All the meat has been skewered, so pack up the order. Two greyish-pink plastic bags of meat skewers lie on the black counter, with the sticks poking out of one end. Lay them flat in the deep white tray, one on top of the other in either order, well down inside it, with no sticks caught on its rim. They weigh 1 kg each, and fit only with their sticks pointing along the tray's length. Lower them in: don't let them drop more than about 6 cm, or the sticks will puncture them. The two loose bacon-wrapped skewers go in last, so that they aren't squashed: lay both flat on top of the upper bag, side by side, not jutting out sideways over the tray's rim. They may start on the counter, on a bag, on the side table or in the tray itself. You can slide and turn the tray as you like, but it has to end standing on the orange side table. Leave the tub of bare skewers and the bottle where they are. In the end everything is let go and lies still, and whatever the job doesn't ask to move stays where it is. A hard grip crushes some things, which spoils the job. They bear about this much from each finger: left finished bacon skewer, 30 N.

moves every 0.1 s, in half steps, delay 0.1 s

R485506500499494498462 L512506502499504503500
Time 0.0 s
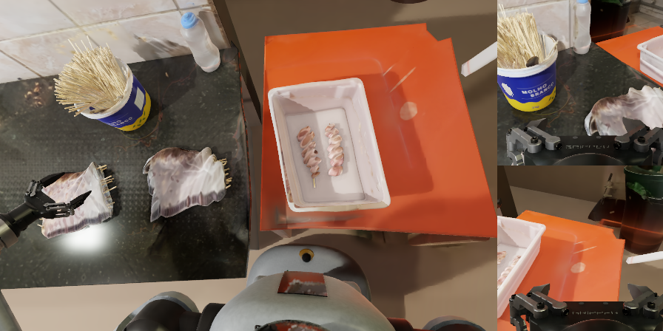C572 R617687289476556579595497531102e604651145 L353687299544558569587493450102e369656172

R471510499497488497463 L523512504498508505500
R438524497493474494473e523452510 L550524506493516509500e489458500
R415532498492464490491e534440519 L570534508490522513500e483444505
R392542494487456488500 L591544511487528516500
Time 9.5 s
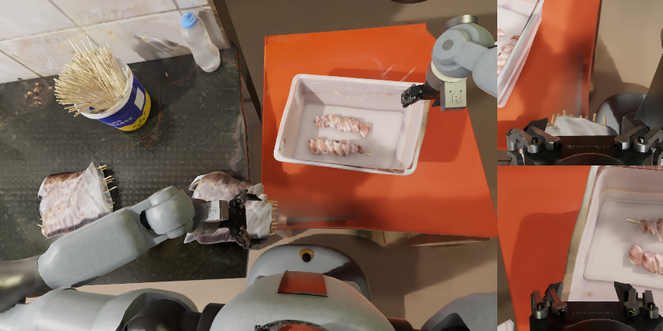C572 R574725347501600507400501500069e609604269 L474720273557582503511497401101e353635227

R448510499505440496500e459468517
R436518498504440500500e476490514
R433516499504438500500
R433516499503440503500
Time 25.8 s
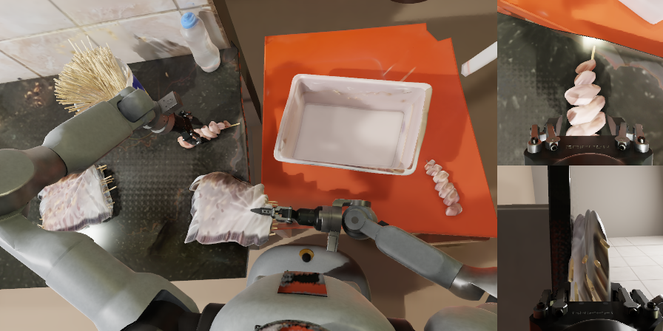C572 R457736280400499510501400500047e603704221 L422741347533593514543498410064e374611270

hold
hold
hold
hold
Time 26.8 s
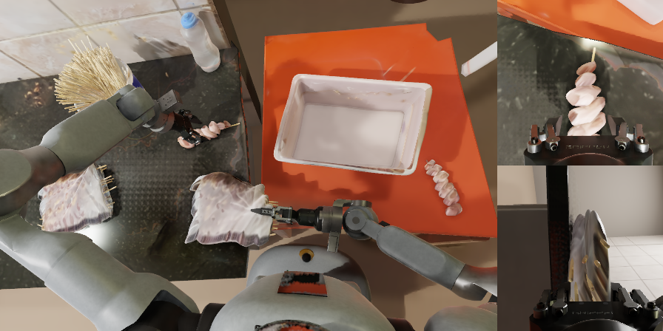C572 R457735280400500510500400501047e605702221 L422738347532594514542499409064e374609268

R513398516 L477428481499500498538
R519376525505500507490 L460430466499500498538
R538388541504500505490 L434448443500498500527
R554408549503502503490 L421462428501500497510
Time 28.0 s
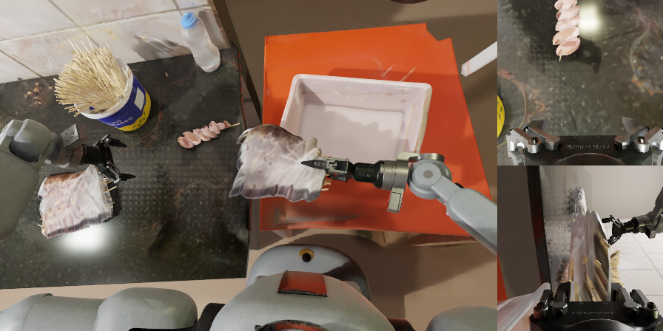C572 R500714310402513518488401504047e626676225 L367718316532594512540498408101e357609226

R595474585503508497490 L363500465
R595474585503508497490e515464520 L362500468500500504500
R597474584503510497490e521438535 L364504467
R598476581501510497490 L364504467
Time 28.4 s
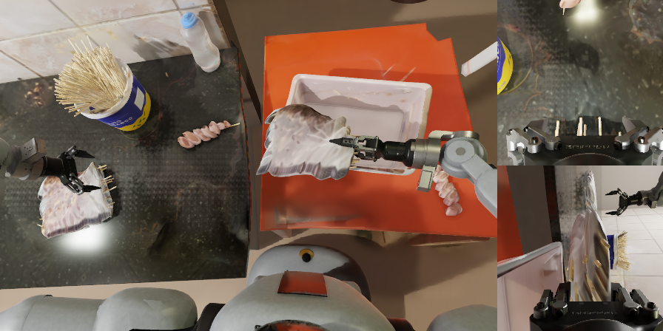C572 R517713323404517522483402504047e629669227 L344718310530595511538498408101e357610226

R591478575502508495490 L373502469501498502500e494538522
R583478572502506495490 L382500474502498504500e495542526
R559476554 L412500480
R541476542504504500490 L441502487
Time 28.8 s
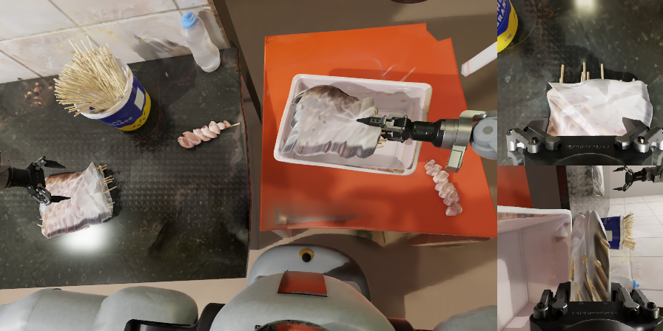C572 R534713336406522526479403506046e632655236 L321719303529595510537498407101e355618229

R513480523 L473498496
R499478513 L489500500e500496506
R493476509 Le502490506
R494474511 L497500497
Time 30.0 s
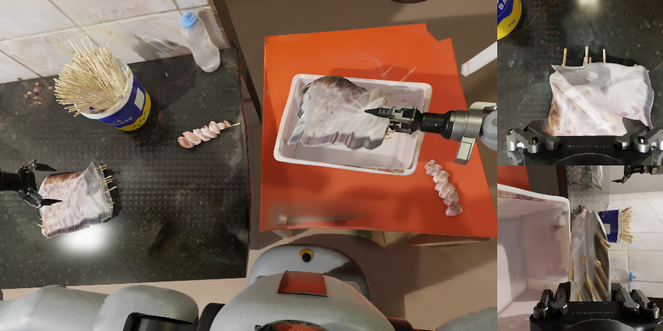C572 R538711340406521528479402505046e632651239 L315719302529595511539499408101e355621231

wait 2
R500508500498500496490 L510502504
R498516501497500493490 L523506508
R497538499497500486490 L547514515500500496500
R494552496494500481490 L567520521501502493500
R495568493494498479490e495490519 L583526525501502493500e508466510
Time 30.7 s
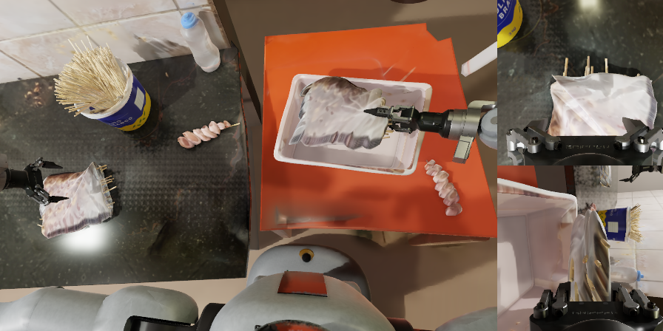C572 R538715341408528528473404506046e631651240 L322721305530595512539499408101e355619230

R493570494495498483490e493494525 L591528528501500491500e509466511
R498572496497498486490 L580536517499502492500
R505574496497500488490 L569542515500502494500
R506570493496500491490 L546546512
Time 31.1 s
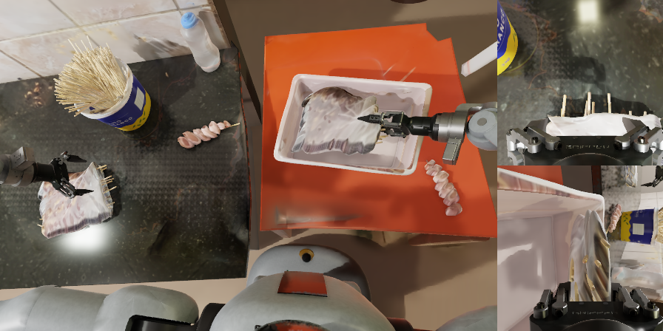C572 R537729341412538527462408508046e629651244 L339727311535593513539499408101e356617231

R503562492497500493490 L528552506
R502546495 L513552499
R504534494 L506546500
R503522492498498496540e495488515 L500532500
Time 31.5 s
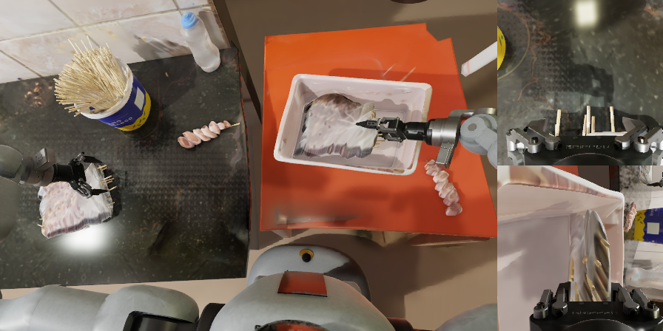C572 R537736341413541527460409509046e628653247 L343736312536593513538498408101e355622231

R504516494498498496540e498482516 L498520501
R505514496498498496540 L496508502500498500460
R509524490496500495530 L499504498499498498460e502494506
R510526487497500493516 L499502498500500500460e503490507
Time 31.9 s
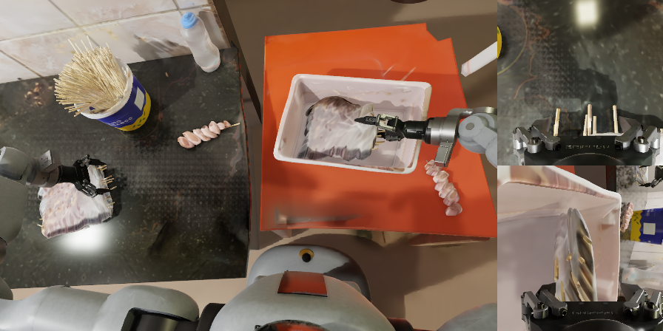C572 R536735342412539527462408508094e628651249 L343740312537592513539498408081e354627230

R512528487497500493508 L495500498501500502460
R508518488 L496500500500500500460
R505514491 L497502499500500500460
R504510494
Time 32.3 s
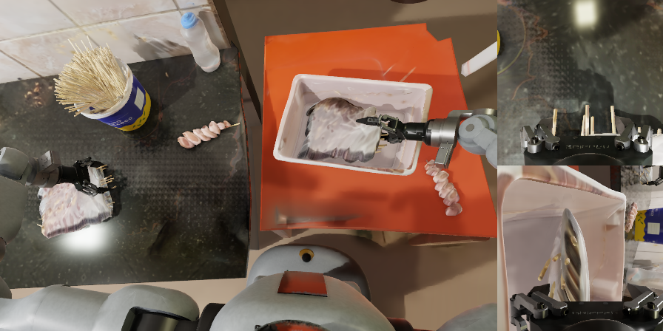C572 R537737341413541527460409509101e628651249 L343740312536592513538498408081e354627231

R503508497
R501504497
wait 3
R500506500498500496500 L511500495
R500512500499500492500 L522500491500504500490
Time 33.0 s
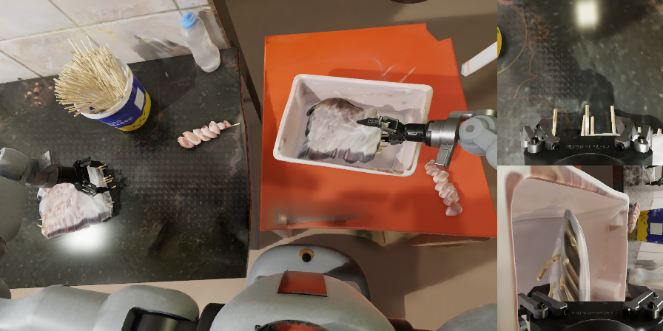C572 R537739340413542527459409510101e628651249 L343740312536592514539498408081e354625231

R498522501497500482500 L551500477499508498490
R498530501494498474500 L576500469499510498490
R496536502494498470500e491478525 L596500459497510497490
R494542502494500468500 L606500459497512497490
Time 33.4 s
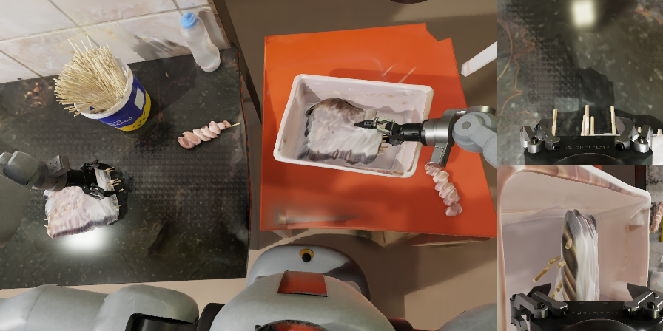C572 R538745340421556525446417513101e627650250 L352740308535593513534500406081e357614232

R497542497493498466500 L612500463497512497490
R501538497493498466500 L614496467498510496490
R511530495493498466500 L613496469498508496490
R519526492493498466500 L611496470498508496490
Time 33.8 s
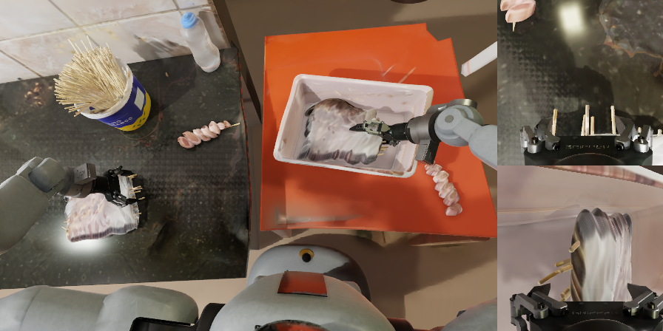C572 R540756340440577521425437517101e625646256 L374740301536593509528499404081e360602233

R527514493493500466500 L612496472498508496490
R537514489492500464500 L611494475499508498490
R538486487492498464500 L613494476499508498490
R540460488492498464500 L614494478498506496490
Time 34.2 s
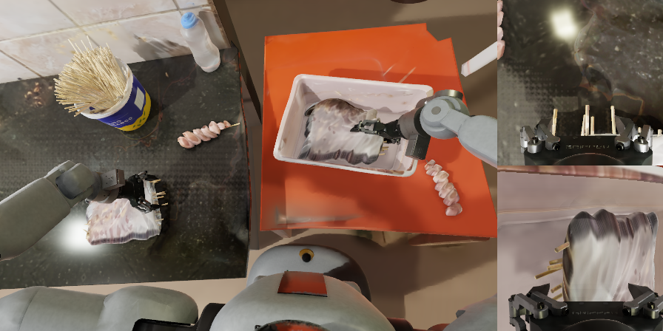C572 R544755339455588518414452520103e623641260 L392740297537593508524499403081e362598233

R541426490491498463500 L612494478498506496490
R534396493492500464500 L612494478499506498490
R514380503497498471500 L617496479498506496490
R510386504498496473500e488458513 L617496479498506496490
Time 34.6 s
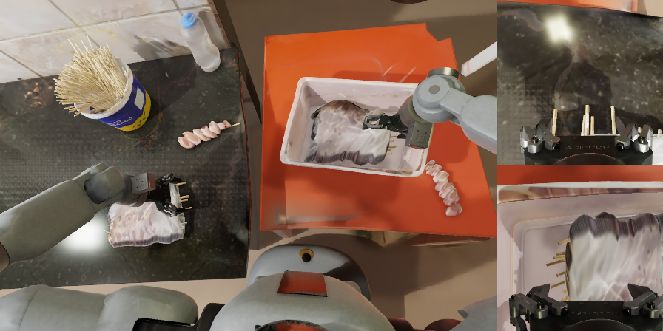C572 R553737336482598510405480522102e621630262 L416740293537593506520499402081e361600234

R512420504498498479500e489476511 L613494480e489536515
R504446505499498487500 L613492480e485550517
R503476503500500494500 L615494481498504496490
R500492504 L616494483498506496490
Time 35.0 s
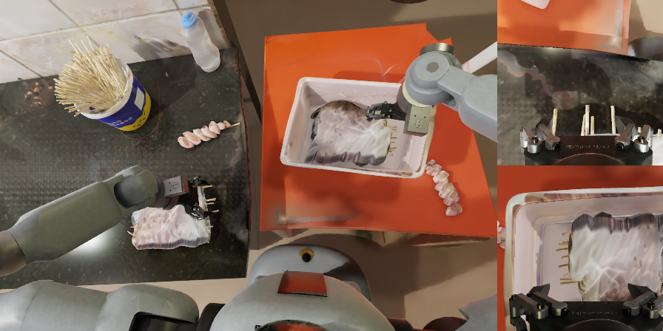C572 R555726336493599508403491522102e619625264 L434740291536593506519499402081e359608237

L614492484498504496490
L611492485e537486602
L609494482e559462625
L607496482499506498490
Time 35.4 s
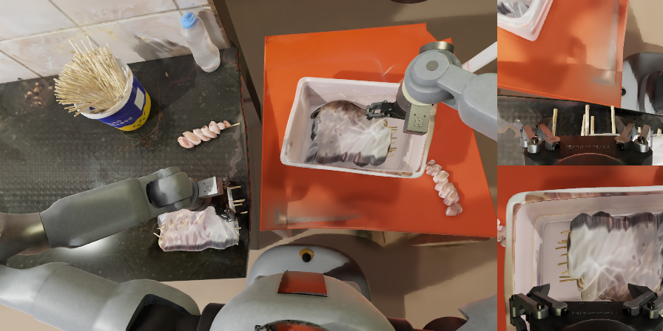C572 R555725336493599509403491522102e619625264 L458740289537593506519499402081e364615254

L596498483499506498490
L586498484e573482596
L563496490e567472574
Re496488502 L544496491
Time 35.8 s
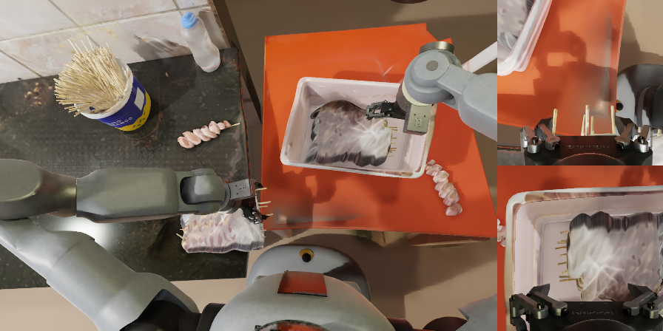C572 R555725336493599509403491522102e619624264 L474740287538592505517499401081e375611271

Re496488502 L519498494497502499522
L509496496497500499522e528472515
L504498498500500500519e524472512
L497502497499502503507
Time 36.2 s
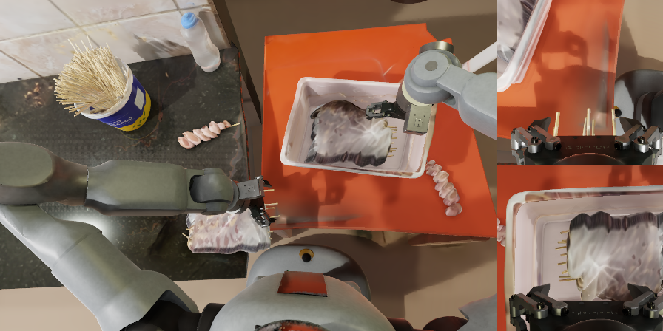C572 R555725336493599509403491522102e619623265 L478739287538592506516499401101e381608277

L499500492
L500500494
hold
hold
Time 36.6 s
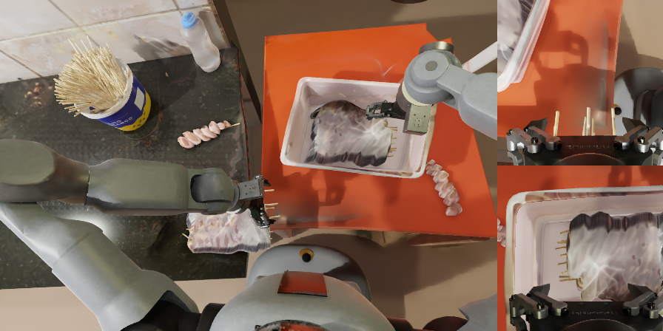C572 R555725336493599509403491522102e619623265 L478739286538592505516498401101e382607277

hold
R497504499500500500493 L497486499
R497510499499500498493 L496474500
R493524499499498498486 L488448503
R491534499499498498486 L484430502e488430444
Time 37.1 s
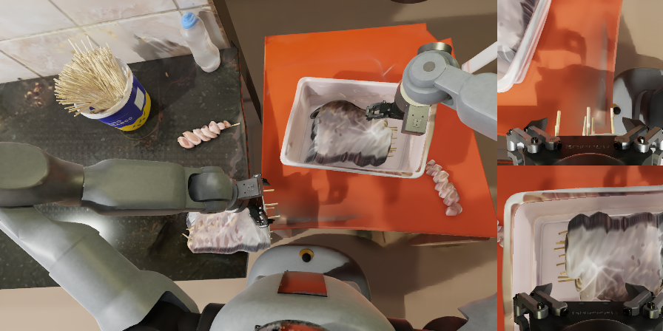C572 R554726337493599509403491522095e618624266 L477735286538592504516498401101e381603274

R490540496498498496486 L472428522502498499493e494420438
R488544496498498496486 L459436538503498501493
R486544497499498498486 L444460570501494502486
R490544497499500498486 L434480593501490502486e501470471
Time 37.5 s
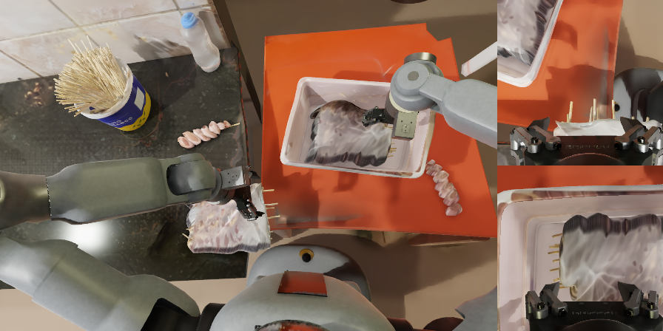C572 R552734336495600508402493521076e616626269 L471722291538593504516497401095e378592263

R492538497499500498486 L425492608502488504488e510474487
R494534496498498496486 L418496611502490506493
R499528498499498498486e496524506 L412498607502488504500
R502524499500500500486e502522499 L405500601503486503500
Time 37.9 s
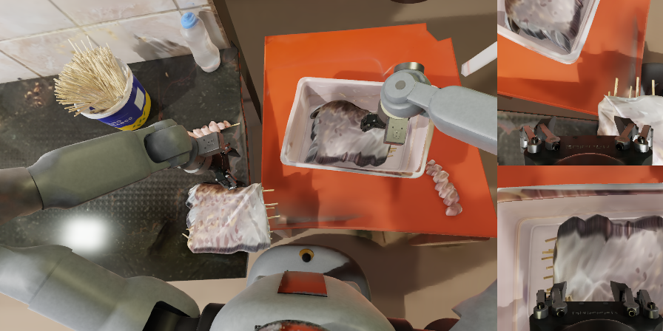C572 R550741336496600508402495520057e614629272 L456720310536593505522497403081e378589259

R506520498500502500486 L398500589503484501500
R506516500500500500486 L392500580501484502500
R506516500500500500486 L387500578501484502500
R508516499500500500486 L384500577503484501500
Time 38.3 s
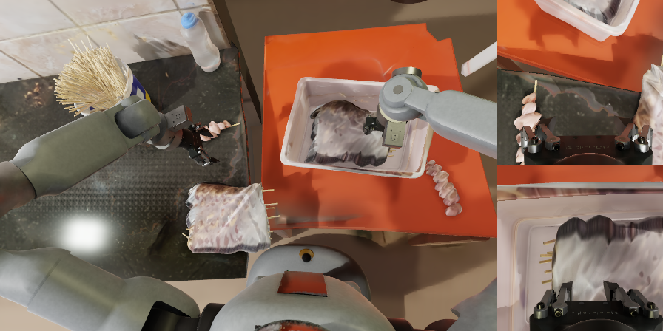C572 R551745336496600508402495520038e614632272 L435720327534594509532498405081e376591258

R504514498500500500486 L392502570503484501500e478530494
R499512498498500501490 L404500561500486500500e480530499
R497508497498500501495 L434500544500488500500
R496506495 L451498535503492501500
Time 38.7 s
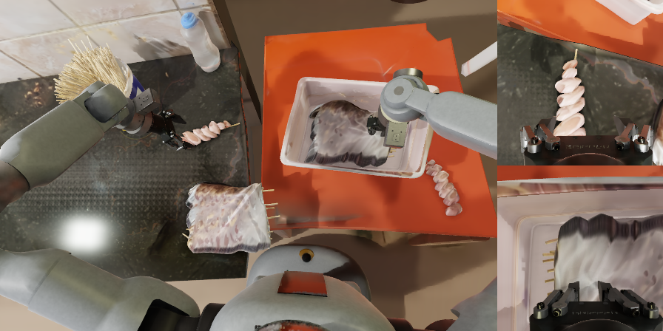C572 R552747336497600508402495520024e614633272 L415721339533594512541497409081e373595258

R496504495 L480498515
R496504495 L492500507
R496504495
R496504495
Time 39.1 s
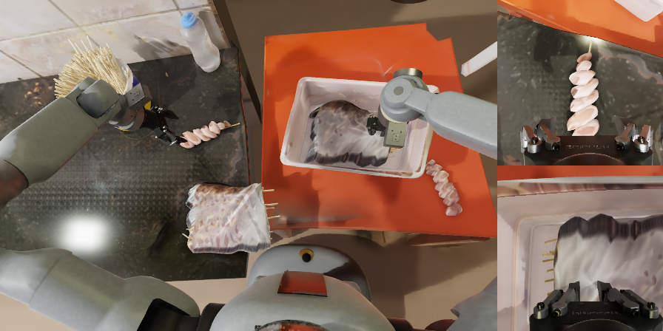C572 R552747336497600508402495520023e614633272 L411720342532594513543498410081e373596258

R498502496
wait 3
R499502498
R502502499
R502506499
R502510499
R504514498
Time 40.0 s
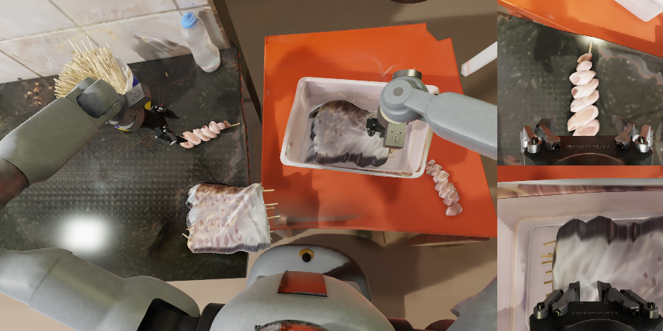C572 R552748336497600508402495520023e614634272 L411720342533594514543498410081e373596258

R504516498
R504518498
R504518498
R503518497
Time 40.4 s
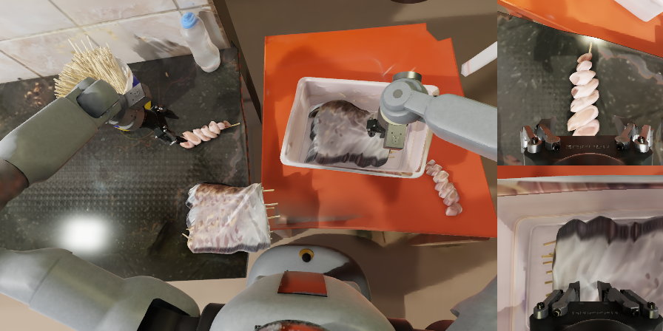C572 R552750336496600508402495520023e614635272 L411720342533594514543498410081e373596258

R505516496
R505514496
R505512496
R503508497
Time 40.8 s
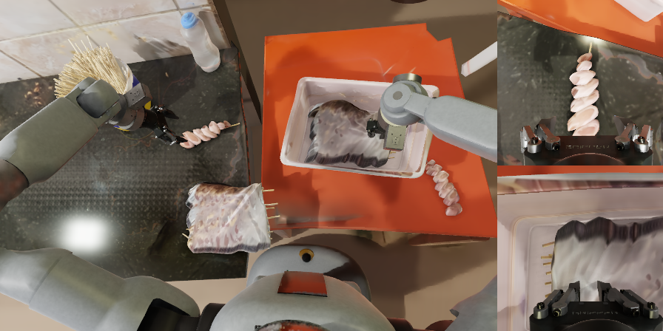C572 R552751336496600508402494520023e614635272 L411720342533594514543498410081e373596258

R503506497
R503506497
R503504497
R504504498
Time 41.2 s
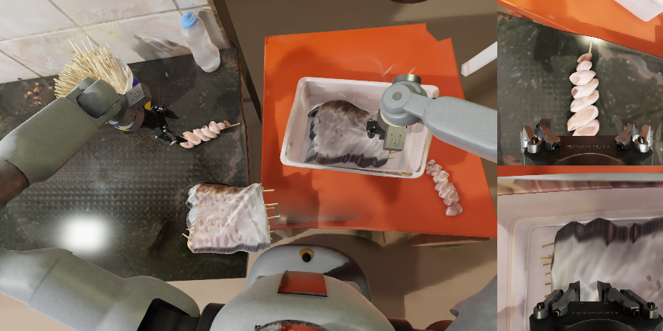C572 R552752336496600508402495520023e614636272 L411720342533594514543498410081e373596258

R504502498
hold
hold
R504500500
R504500500
R504502500
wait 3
R504504500
R504506500
R504510500
R504510500
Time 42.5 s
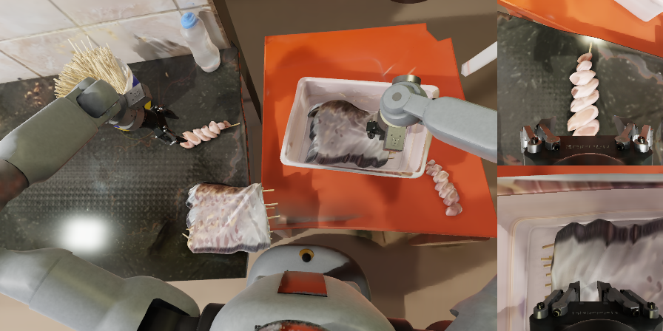C572 R552753336496600508402495520023e613636272 L411720342533594514543498410081e373596258

R504508498
R504494498
R504482498
R507450497
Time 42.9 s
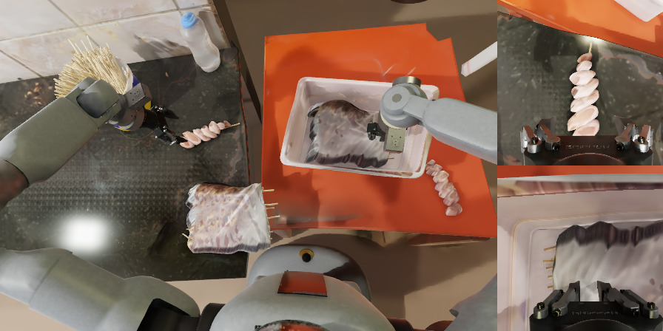C572 R553754334497600507402495520023e614636272 L411720342533594514543498410081e373596258

R507418501
R505392502
R504380498506500504500
R486392486506498515540e540484445
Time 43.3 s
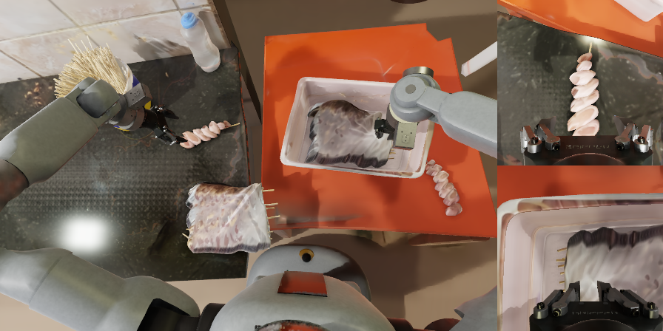C572 R556736331496600506402495520023e619630265 L411720342533594514543498410081e373596258

R467410472505496522540e542500440
R443438450505496533540
R425454438506494541530
R419464427504494546518
